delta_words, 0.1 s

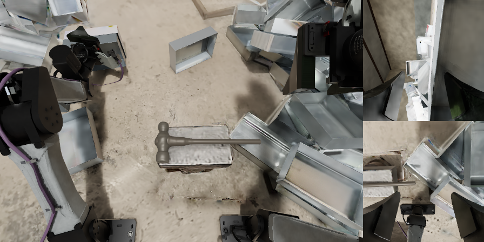R 262 257 202, 0 89 45, 100 0 0, 87. L -346 420 550, 13 -5 99, -1 100 5, 66. Camera 559, 2 90 44, 100 -2 0

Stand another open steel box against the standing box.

R right 0 L down 11 near 2 tipnear 2 tipright 1 open 1
